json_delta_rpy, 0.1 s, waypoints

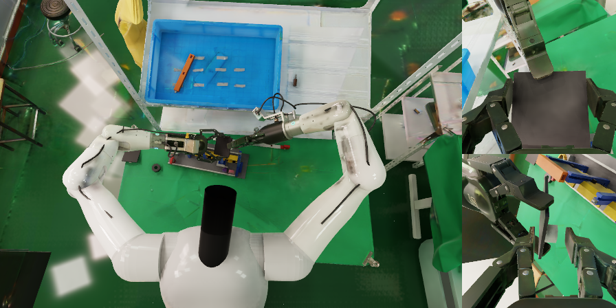R 395 -58 327, -3 79 -62, 25 -59 -76, 34. L 393 -39 318, -1 -97 -25, -91 11 -39, 77. Camera 40 -42 1347, 30 -1 -95, -1 -100 1

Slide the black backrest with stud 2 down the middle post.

{"right": {"position": {"x": -1.8, "y": 5.8, "z": -7.5}, "rotation": {"roll": -0.2, "pitch": 0.3, "yaw": 0.1}}, "left": {"position": {"x": 0.0, "y": 0.1, "z": 0.1}, "rotation": {"roll": 0.0, "pitch": 0.0, "yaw": 0.1}, "grip": 0.38}}
